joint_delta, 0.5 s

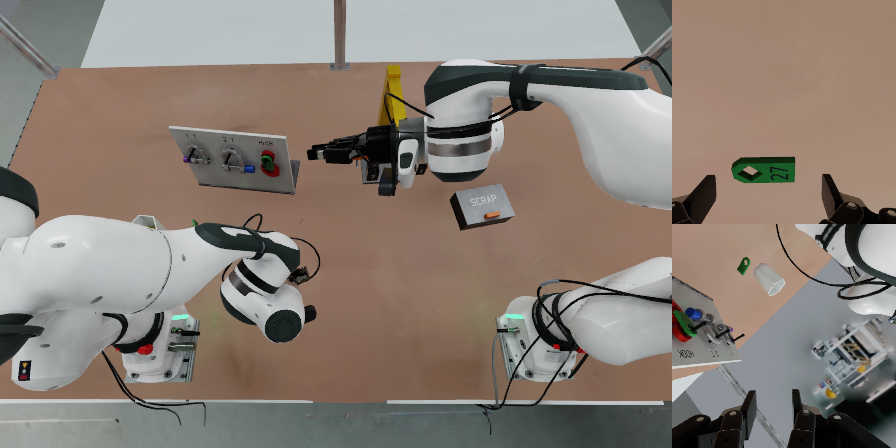R joints 31 -4 24 -129 121 144 88, 324 67 378, 6 97 -24, -73 20 65, 34. L joints -89 10 7 -153 51 144 31, 131 189 22, 44 19 -88, -37 93 2, 87. Camera -53 19 935, 36 1 -93, -1 -100 -1

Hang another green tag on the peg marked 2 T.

R500500500500500500500501 L499518511505543514463501
